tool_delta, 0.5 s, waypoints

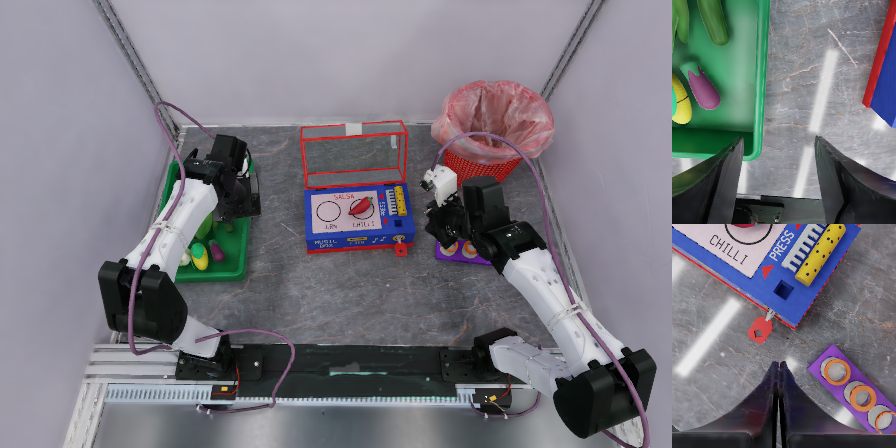R 186 759 421, -47 64 60, 79 0 62, 0. L -239 786 468, -3 93 37, 99 -2 11, 54. Camera 949, -2 87 49, 100 3 0

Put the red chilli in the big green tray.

R500500500 L534711486473509561501
